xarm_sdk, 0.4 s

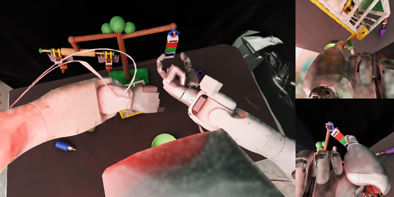R 499 -139 307, 95 -19 25, -20 -98 -1, 50, tips -49 -67 201, -45 -125 200, -23 -78 100, -3 -80 92, 15 -86 82. L 394 -37 165, 24 -20 -95, -11 -98 18, 16, tips -40 88 191, -40 112 193, -19 78 98, 0 79 93, 19 85 82. Camera 190 34 806, 35 -10 -93, -27 -96 0
right.set_servo_cartesian([498.6, -138.8, 307.2, -1.8, -75.6, 170.4])
right.set_gripper_position(446)
right.move_thumb(-49.3, -67.1, 200.6)
right.move_index(-44.7, -124.7, 200.1)
right.move_middle(-22.8, -78.1, 100.2)
right.move_ring(-2.8, -80.0, 92.2)
right.move_little(15.1, -86.1, 81.6)
left.set_servo_cartesian([394.3, -37.1, 165.5, 169.5, -14.6, -3.5])
left.set_gripper_position(140)
left.move_thumb(-39.8, 88.0, 191.4)
left.move_index(-39.7, 112.5, 193.3)
left.move_middle(-19.0, 78.3, 98.3)
left.move_ring(0.5, 79.3, 92.5)
left.move_little(19.0, 85.3, 81.7)

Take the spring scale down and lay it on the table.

right.set_gripper_position(465)
right.move_thumb(-48.9, -67.9, 200.5)
right.move_index(-44.6, -124.6, 200.1)
left.set_servo_cartesian([394.2, -38.0, 165.7, 169.6, -14.6, -3.6])
left.set_gripper_position(302)
left.move_thumb(-43.3, 81.9, 194.3)
left.move_index(-41.9, 118.9, 195.6)
